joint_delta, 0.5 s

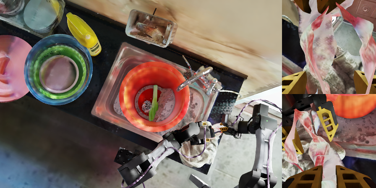R joints 7 115 97 -85 -45 -94, 326 -75 333, -24 68 -69, 97 17 -17, 11. L joints -33 82 33 14 22 12, 278 -27 283, 42 -73 -54, -85 -53 4, 53. Camera 141 263 1675, 13 5 -99, 40 -92 0

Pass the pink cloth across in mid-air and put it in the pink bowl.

R505502502494490498489 L499493508547504496526
